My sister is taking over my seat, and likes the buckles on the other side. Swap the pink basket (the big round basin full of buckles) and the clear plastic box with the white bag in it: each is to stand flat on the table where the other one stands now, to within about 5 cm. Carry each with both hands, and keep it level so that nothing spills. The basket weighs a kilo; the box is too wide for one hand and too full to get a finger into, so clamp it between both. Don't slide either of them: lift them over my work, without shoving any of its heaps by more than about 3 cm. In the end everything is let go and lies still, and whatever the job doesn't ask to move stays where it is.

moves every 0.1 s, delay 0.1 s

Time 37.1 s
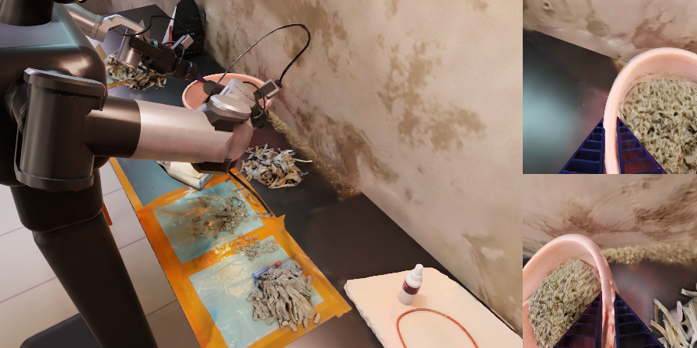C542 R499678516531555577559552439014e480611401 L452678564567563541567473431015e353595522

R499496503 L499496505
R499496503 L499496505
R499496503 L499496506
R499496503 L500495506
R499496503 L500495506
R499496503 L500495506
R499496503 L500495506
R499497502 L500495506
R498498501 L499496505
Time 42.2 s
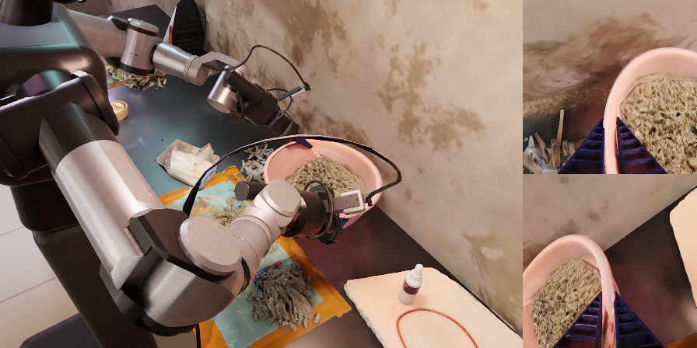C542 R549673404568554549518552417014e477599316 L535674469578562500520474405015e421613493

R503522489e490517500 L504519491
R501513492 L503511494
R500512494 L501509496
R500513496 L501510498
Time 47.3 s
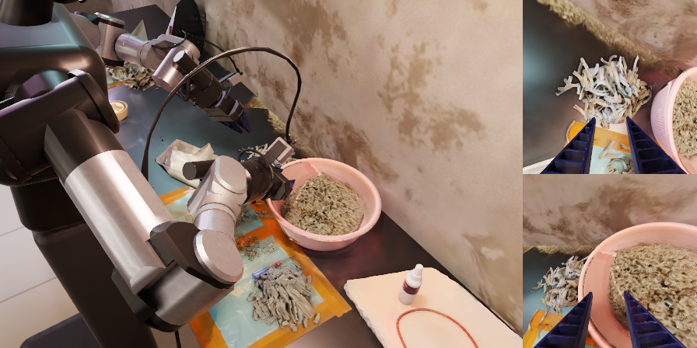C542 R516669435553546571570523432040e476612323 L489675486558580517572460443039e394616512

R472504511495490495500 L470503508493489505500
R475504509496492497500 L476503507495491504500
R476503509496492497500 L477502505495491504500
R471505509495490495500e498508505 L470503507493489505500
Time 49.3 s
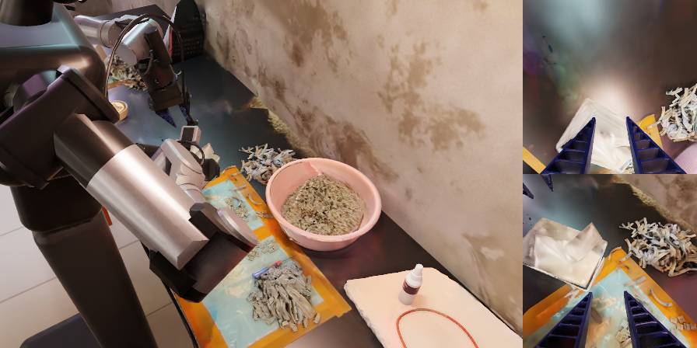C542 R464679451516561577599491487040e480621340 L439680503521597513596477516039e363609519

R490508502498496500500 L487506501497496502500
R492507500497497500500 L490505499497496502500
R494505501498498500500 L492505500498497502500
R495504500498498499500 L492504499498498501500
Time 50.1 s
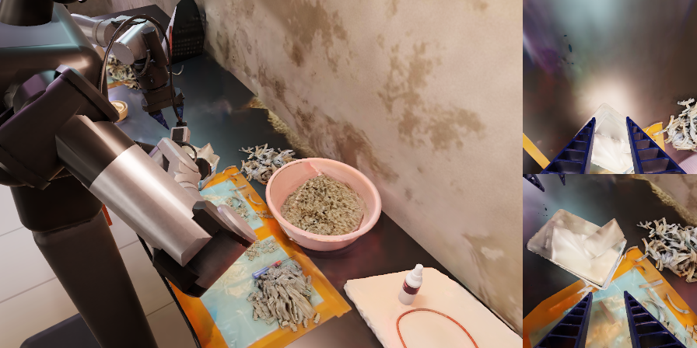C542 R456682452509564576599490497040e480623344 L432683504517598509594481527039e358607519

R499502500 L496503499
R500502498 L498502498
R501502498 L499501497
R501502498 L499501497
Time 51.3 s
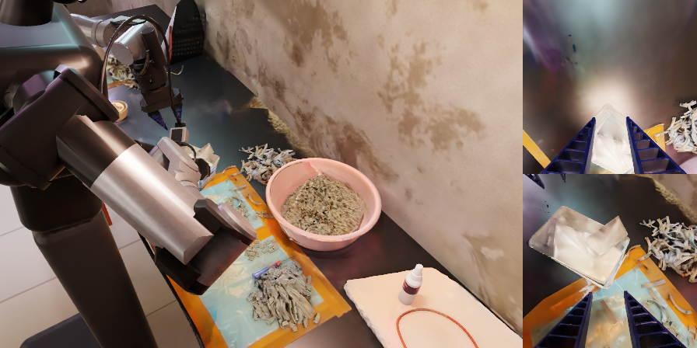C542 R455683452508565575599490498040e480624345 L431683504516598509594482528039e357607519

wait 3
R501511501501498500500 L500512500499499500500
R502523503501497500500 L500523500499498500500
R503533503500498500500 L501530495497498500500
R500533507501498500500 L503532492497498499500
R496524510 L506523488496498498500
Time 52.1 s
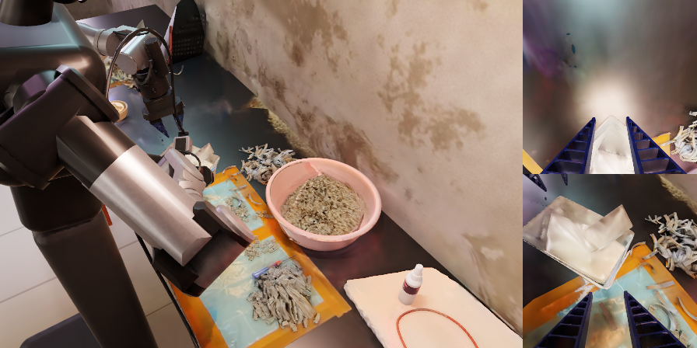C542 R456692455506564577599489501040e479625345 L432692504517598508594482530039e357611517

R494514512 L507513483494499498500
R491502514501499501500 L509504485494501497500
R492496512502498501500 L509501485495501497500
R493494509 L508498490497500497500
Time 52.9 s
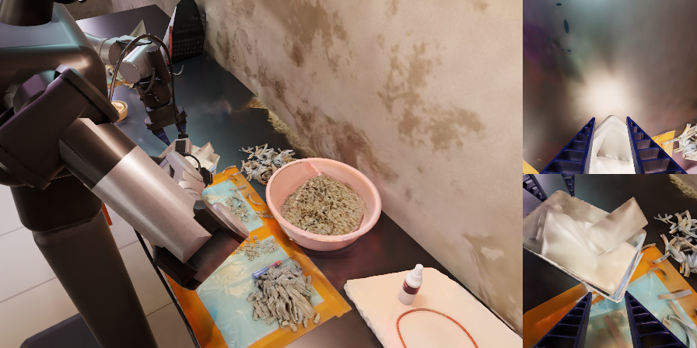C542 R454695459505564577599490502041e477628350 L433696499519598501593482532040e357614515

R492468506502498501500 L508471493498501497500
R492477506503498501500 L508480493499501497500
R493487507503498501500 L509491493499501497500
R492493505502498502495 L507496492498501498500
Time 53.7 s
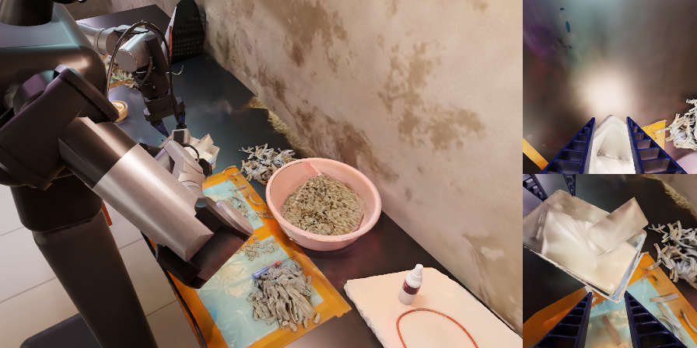C542 R455688459505563577599489502041e479627349 L434689499519598501593481532041e357611517

R492494506502498502500 L507497492498500498500
R493493506503498501500 L507497492498501497500
R493493506503498501500 L507497491498501497500
R492493505 L507497491498501498500
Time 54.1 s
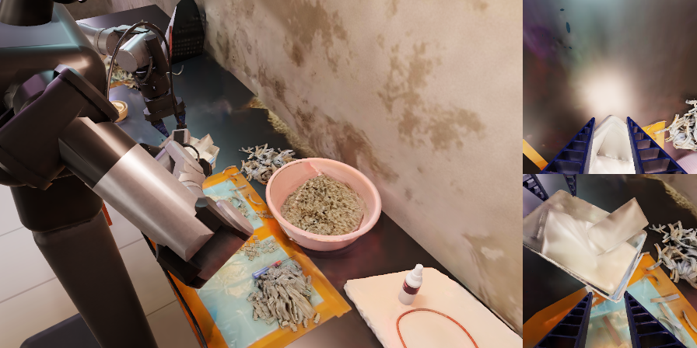C542 R454688459505563577599490502040e479627349 L434689499519598502593481532041e357611517

R492493505 L507497491498501498500
R492493505 L507497491498501498500
R492493506 L507497491498501498500
R492493506 L507497491498501498500
R496486514 L510490500498500498500
R499479523 L513483508498500498500
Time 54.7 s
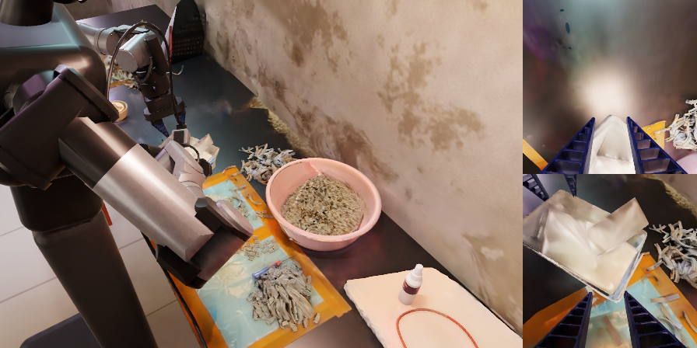C542 R454688459504564577600490502040e479626350 L434689499519598501593482532041e357610517

R504474533503498500500 L519480519499500497500
R506475537503498500500 L520481523499501497500
R505478533503498500500 L519484519499500497500
R507484534503498500500 L521490520
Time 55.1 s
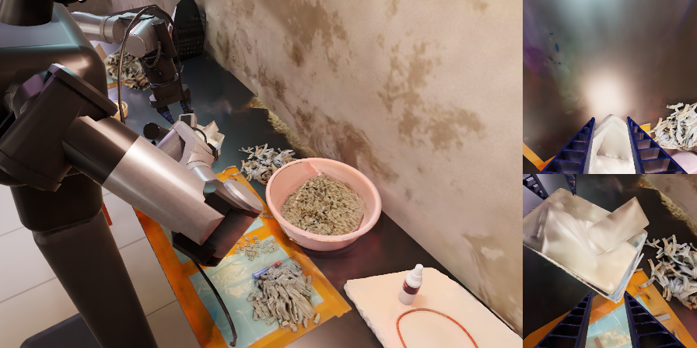C542 R459682469504564577599490502040e483624359 L438683509520598502593481532041e360607520

R508488537503498501500 L522494522
R510489538503498501500 L524494523
R510491537 L524496523
R509491539e498498528 L524497524
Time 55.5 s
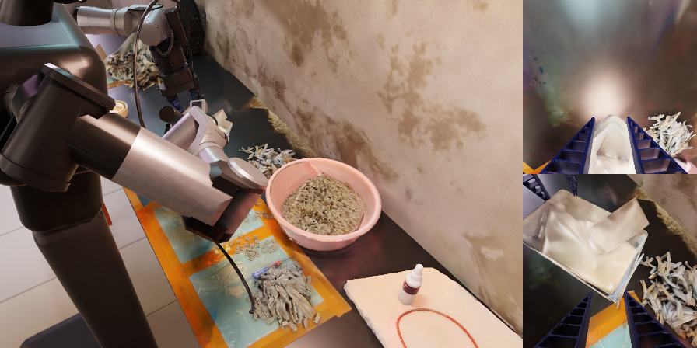C542 R464680481504564577600491503039e486621369 L444681521520598502593481532041e365605521

R508492538e496499528 L522498523
R506493539 L521499523
R505493540 L520500524498500499500
R504493539 L519500524
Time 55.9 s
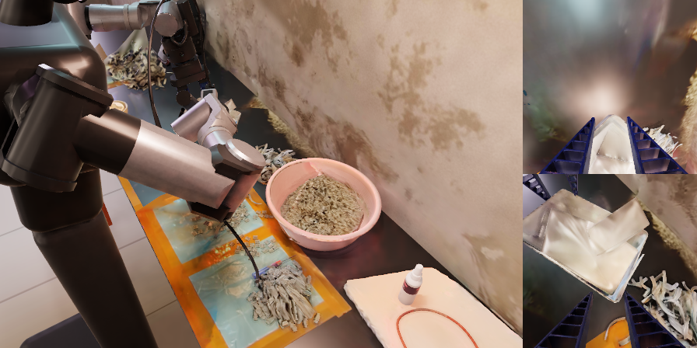C542 R469680493503564577600491503039e485620379 L449681533520598503593480532041e371605522

R504498539 L518504523
R503503539 L517509522
R502504536 L517511519
R500513528 L515520510497501499500
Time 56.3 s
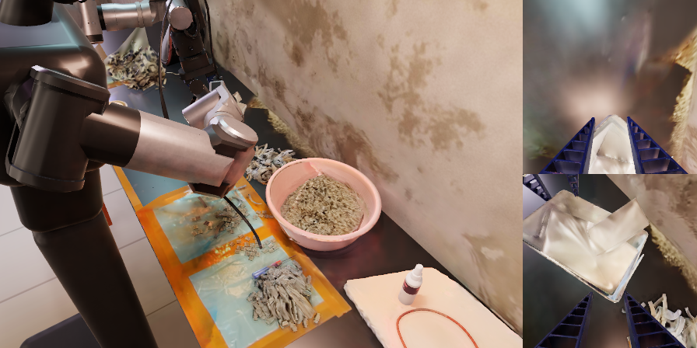C542 R474682508503563577600491503039e481617392 L454683548520598503593481533041e381606521

R497523521 L513530503497501499500
R494517512 L509523495
R493511508 L508516490
R493512507 L509517489
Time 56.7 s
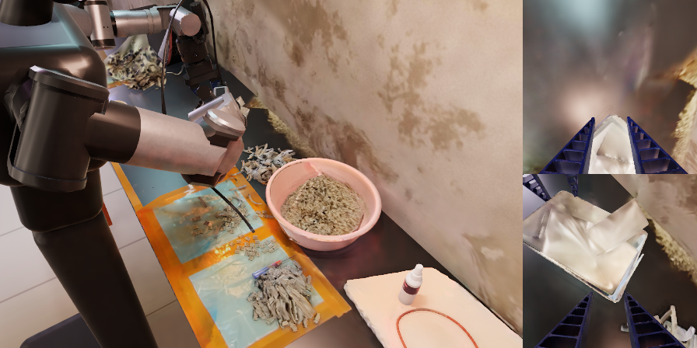C542 R476690513504563577599490503039e476618399 L455692554520598502592481533041e389608518

R491510505 L508516487
R491502505 L509509488
R491498506 L509505489
R491498506 L508504489
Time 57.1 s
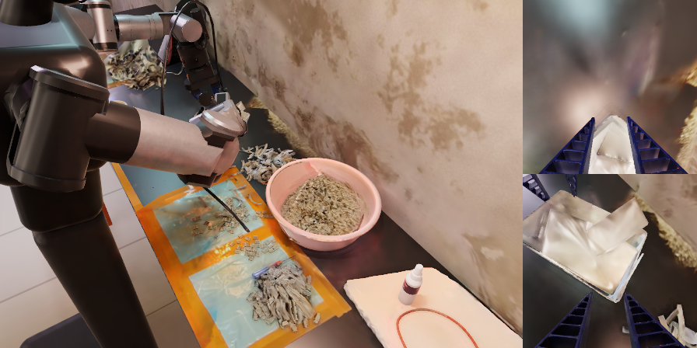C542 R476695513504563577599490503039e474619400 L455696553520598502592481533041e391609517

R497501501501499500500 L504502494499501500500
R503504495499500499500 L500502499500500501500
R505501490 L498499504502500501500
R506499487 L497497508504500502500
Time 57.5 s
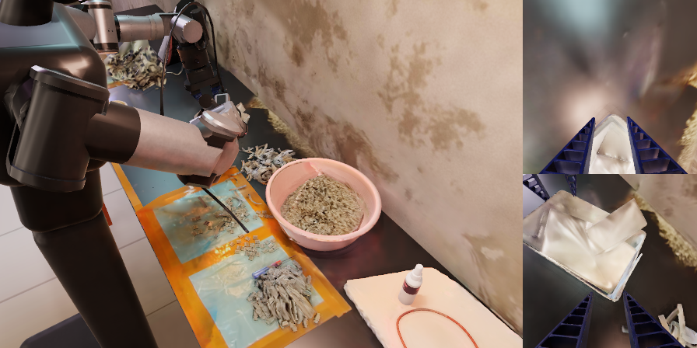C542 R477696512504564577599489503037e474620400 L455697554519598503593481533041e391609517

R504487490500500501514 L496486509504500502500
R503477493 L497477507503501501500
R501465497501500500495 L499466505
R499458499501500500487 L500461502501500501500
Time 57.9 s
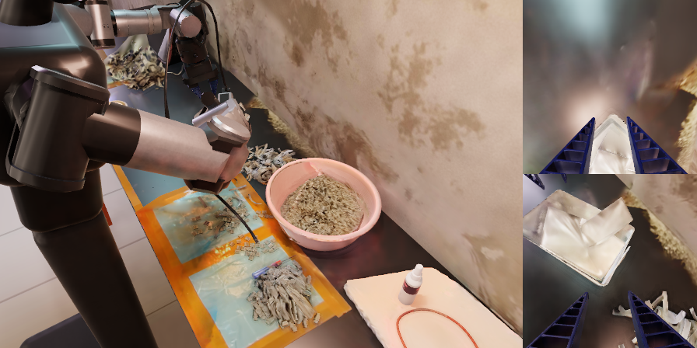C542 R479691508505565576599490502048e479618395 L453690557516598507593482532040e389607519

R498471502502499500492 L503474501
R499489503 L505490500
L502500498
L502500498
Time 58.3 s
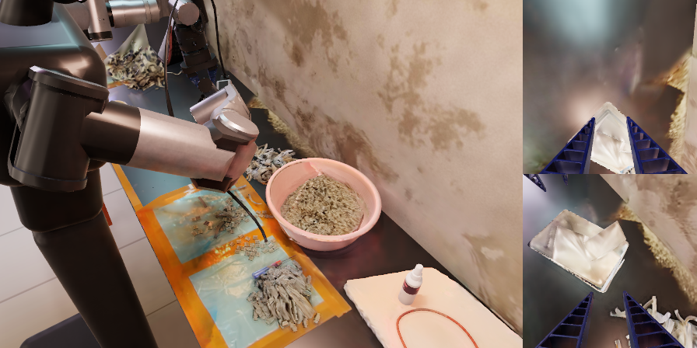C542 R479682508504563577599490503038e483615393 L453682558516598508593483532040e387603521

L502500498
L502500498
L502500498
L502500498
L501500498
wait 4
R496481493500500500540 L492482499500500500540
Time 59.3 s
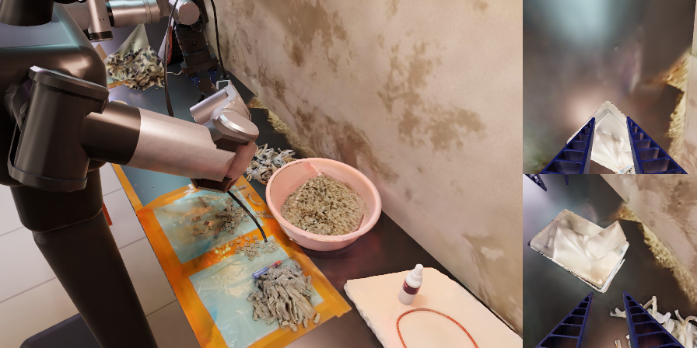C542 R479682508504563577599490503038e484615392 L453682558516598508593483532040e386603521

R491462485500500500540 L483463498500500500540
R488449485501499500540 L479451503502500499540
R486449486501499500534 L480453500501501499530
R492468493501499500522 L487473501501501500518
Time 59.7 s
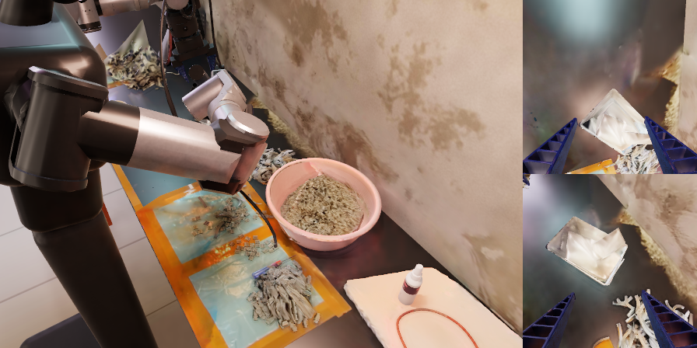C542 R476669502505564576599490502088e488611387 L447668556516598508593482532090e378598524

R496487500501499500509 L495491503501500500507
R500498500e498504499 L498500501
R500498501e498504499 L498500502
R498498501 L498499502
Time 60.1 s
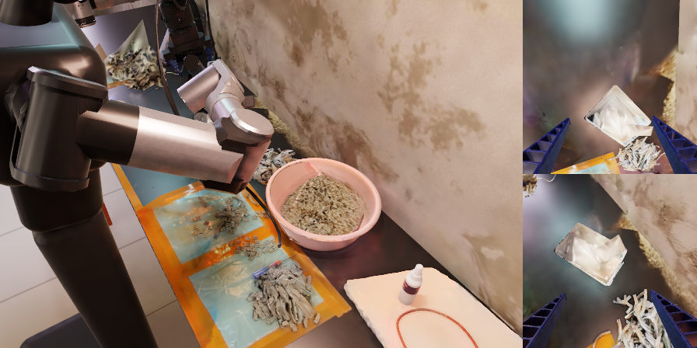C542 R475664500505564577599490503103e490609386 L445664556516598508593482531102e375595525

R499498501 L499499502
R499498501 L499499502
R499498501 L499499502
R499498501 L499499502
R499498501 L499499502
R499498501 L499499502
L499499502
L499499502
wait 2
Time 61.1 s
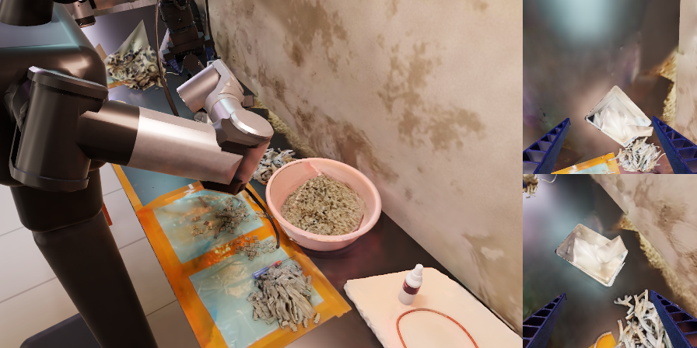C542 R474663501504564577599490503103e489610386 L445664557516598508593482532103e375595525

hold
hold
hold
hold
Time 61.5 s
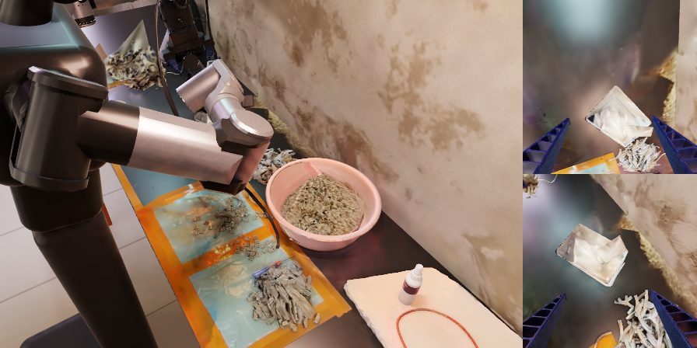C542 R474663501504564577599490503103e489610386 L445664557516598508593482532103e375595525

hold
hold
hold
hold
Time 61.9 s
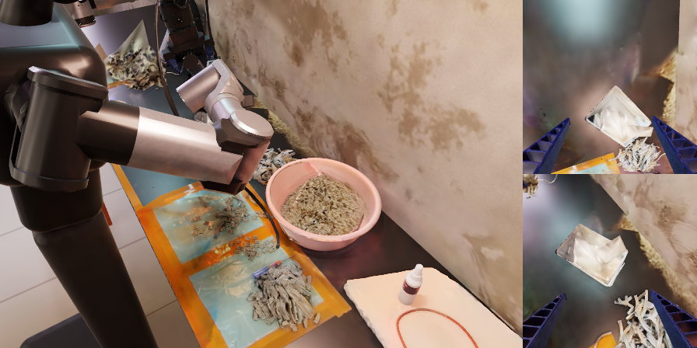C542 R474663501504564577599490503103e489610386 L445664557516598508593482532103e375595525

hold
hold
hold
hold
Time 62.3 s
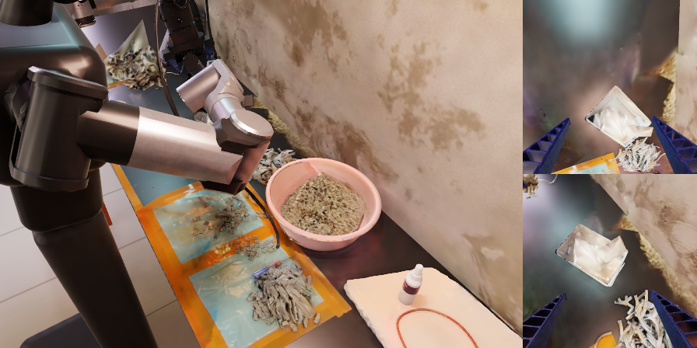C542 R474663501504564577599490503103e489610386 L445664557516598508593482532103e375595525

done
